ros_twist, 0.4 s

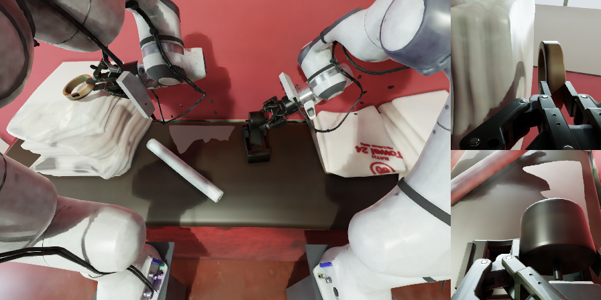R 512 -82 130, -11 82 -56, 99 13 0, 74. L 425 435 362, 1 98 -20, -9 20 97, 20. Camera -117 28 728, 63 3 -78, 2 -100 -2

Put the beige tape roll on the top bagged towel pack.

right_twist: {linear: {x: 0.000, y: 0.000, z: 0.000}, angular: {x: 0.00, y: 0.00, z: 0.00}}
right_gripper: {position: 0.034}
left_twist: {linear: {x: 0.000, y: 0.020, z: -0.002}, angular: {x: 0.00, y: -0.01, z: 0.00}}
left_gripper: {position: 0.000}
